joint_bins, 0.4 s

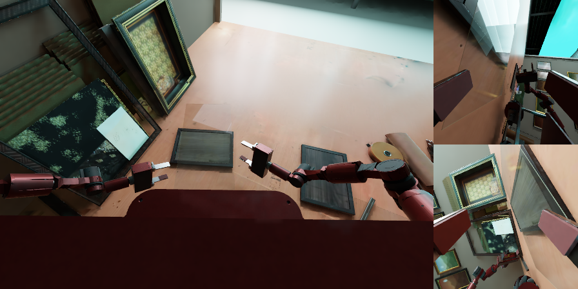R joints 145 -67 -38 59 -91 -46 97, 585 -143 134, 66 72 -21, -30 -1 -95, 91. L joints -134 -54 18 66 -45 36 78, 465 238 130, 46 -83 -31, 18 -26 95, 92. Torso joints 15. Base. Camera 95 0 907, 56 -1 -83, 1 -100 1

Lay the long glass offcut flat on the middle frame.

128 128 128 128 128 128 128 254 147 128 108 124 197 126 97 254 128 128 128 128
